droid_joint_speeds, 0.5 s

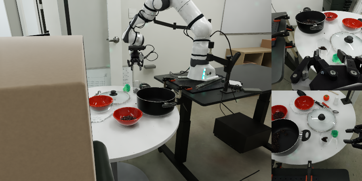R joints -46 43 -18 -106 48 91 17, 346 -314 165, 27 81 -53, 95 -31 1, 58. Camera 932 1039 552, -37 -86 -36, -92 39 0

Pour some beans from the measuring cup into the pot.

[0.03, 0.00, -0.03, 0.00, 0.01, -0.01, -0.01, 0.35]
